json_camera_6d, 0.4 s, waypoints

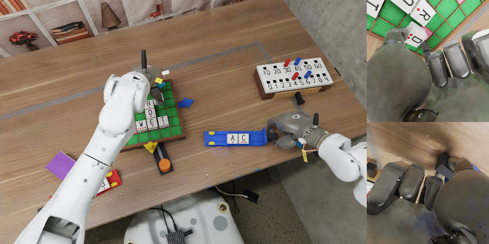R 292 50 824, -1 43 90, -1 90 -43, 16, tips -58 -150 228, -57 -175 229, -30 -138 133, -6 -138 135, 8 -150 123. L -85 -80 823, -8 55 83, -23 -82 52, 29, tips -64 146 220, -66 187 222, -35 150 122, -17 156 123, 5 158 114. Camera 783, 0 -44 -90
{"right": {"position": [0.292, 0.050, 0.824], "rotation": [1.000, 0.013, 0.003, -0.010, 0.901, -0.433], "gripper": 0.016, "thumb": [-0.058, -0.150, 0.228], "index": [-0.057, -0.175, 0.229], "middle": [-0.030, -0.138, 0.133], "ring": [-0.006, -0.138, 0.135], "little": [0.008, -0.150, 0.123]}, "left": {"position": [-0.085, -0.080, 0.823], "rotation": [-0.969, 0.152, -0.193, -0.232, -0.822, 0.519], "gripper": 0.029, "thumb": [-0.064, 0.146, 0.220], "index": [-0.066, 0.187, 0.222], "middle": [-0.035, 0.150, 0.122], "ring": [-0.017, 0.156, 0.123], "little": [0.005, 0.158, 0.114]}}

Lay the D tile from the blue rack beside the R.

{"right": {"position": [0.293, 0.049, 0.824], "rotation": [1.000, 0.006, 0.005, -0.003, 0.901, -0.433], "gripper": 0.011, "thumb": [-0.058, -0.150, 0.228], "index": [-0.057, -0.175, 0.229], "middle": [-0.030, -0.138, 0.133], "ring": [-0.006, -0.138, 0.135], "little": [0.008, -0.150, 0.123]}, "left": {"position": [-0.084, -0.078, 0.826], "rotation": [-0.970, 0.151, -0.192, -0.230, -0.827, 0.512], "gripper": 0.022, "thumb": [-0.064, 0.146, 0.220], "index": [-0.066, 0.188, 0.222], "middle": [-0.035, 0.150, 0.122], "ring": [-0.017, 0.156, 0.123], "little": [0.005, 0.158, 0.114]}}
